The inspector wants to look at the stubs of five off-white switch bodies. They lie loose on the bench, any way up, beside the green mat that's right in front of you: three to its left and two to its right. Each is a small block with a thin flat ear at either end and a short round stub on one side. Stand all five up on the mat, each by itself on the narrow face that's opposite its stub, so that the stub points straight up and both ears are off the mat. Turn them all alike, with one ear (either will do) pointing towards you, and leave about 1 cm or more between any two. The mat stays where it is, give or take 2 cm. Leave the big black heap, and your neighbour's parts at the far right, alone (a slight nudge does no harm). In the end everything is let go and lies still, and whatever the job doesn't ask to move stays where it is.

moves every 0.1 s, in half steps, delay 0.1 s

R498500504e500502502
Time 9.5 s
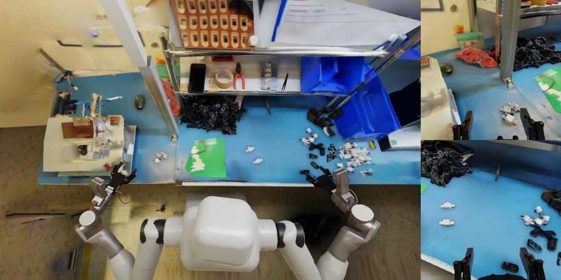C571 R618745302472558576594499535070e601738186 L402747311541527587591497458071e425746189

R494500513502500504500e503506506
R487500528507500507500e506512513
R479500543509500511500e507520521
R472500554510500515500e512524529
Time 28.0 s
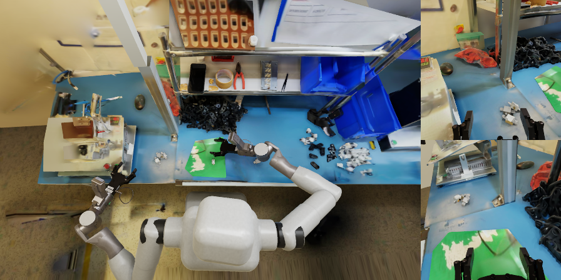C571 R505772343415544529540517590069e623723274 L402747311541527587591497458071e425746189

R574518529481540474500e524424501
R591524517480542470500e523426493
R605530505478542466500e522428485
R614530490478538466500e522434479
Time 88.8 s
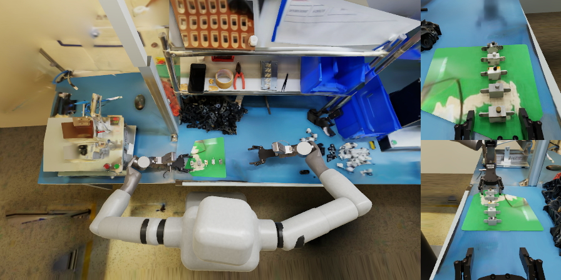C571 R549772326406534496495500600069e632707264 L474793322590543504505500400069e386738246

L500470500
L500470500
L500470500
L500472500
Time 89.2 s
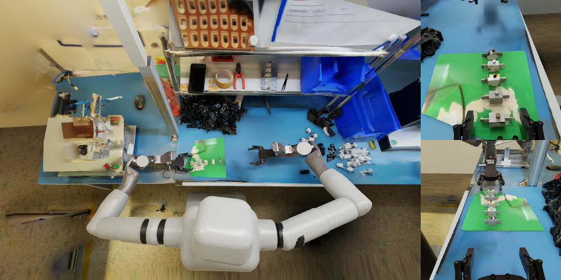C571 R549772326406534496495500600069e632707264 L474787322590543504505500400069e385735246

L500472500e486472504
L500472500e487472506
L500472500
L500470500
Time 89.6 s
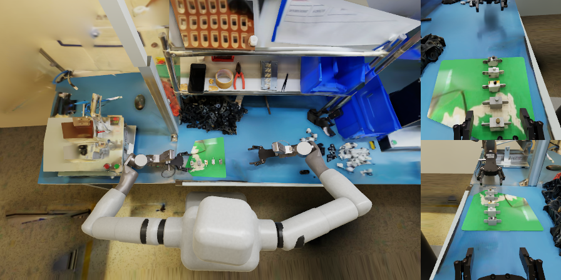C571 R549772326406534496495500600069e632707264 L474782322590543504505499400069e383731246

L500468502
L500472502
L500484500
L500494500
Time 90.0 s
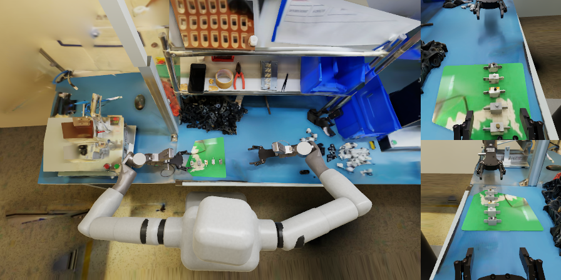C571 R549772326406534496495500600069e632707264 L474777322590543504505500400069e381728246

hold
hold
hold
hold
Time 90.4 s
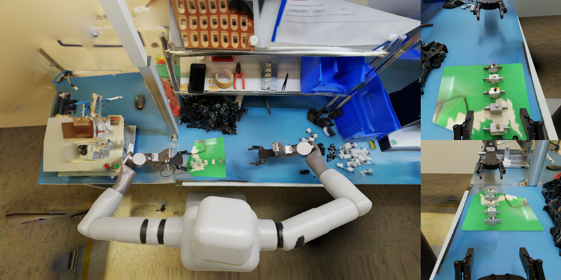C571 R549772326406534496495500600069e632707264 L474776322590543504505500400069e381727246

hold
hold
hold
hold
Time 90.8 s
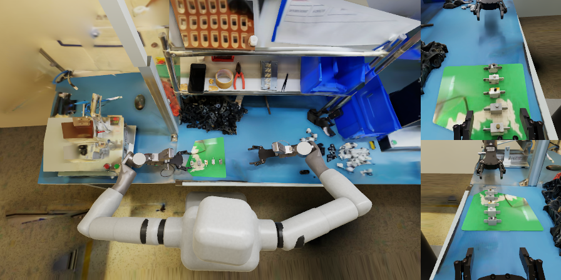C571 R549772326406534496495500600069e632707264 L474776322590543504505500400069e381727246

hold
hold
hold
hold
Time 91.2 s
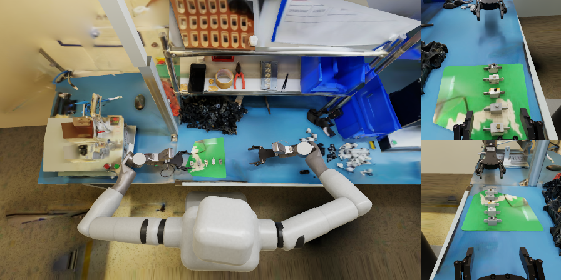C571 R549772326406534496495500600069e632707264 L474776322590543504505500400069e381727246

done
